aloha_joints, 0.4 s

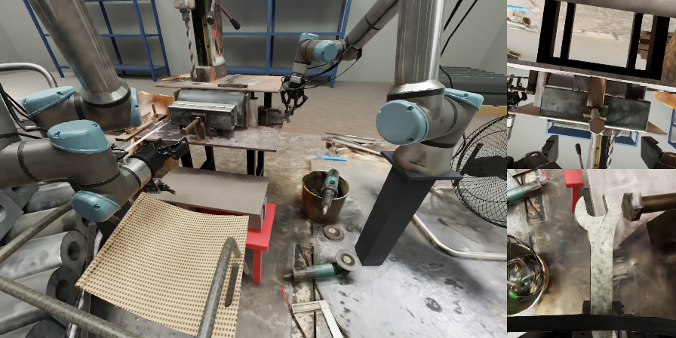R joints 111 -70 114 -133 -79 44, 425 -182 44, -6 18 -98, 39 91 14, 26. L joints -69 -64 138 -74 -57 172, 38 258 78, 98 -21 0, 20 97 -14, 87. Camera -557 5 368, 83 -1 -56, -1 -100 0
[-1.198, -1.118, 2.416, -1.297, -0.987, 3.001, 0.99, 1.944, -1.228, 1.986, -2.328, -1.381, 0.766, 0.29]

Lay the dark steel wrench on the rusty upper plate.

[-1.198, -1.118, 2.416, -1.297, -0.987, 3.001, 1.00, 1.919, -1.344, 1.809, -1.961, -1.444, 0.651, 0.00]
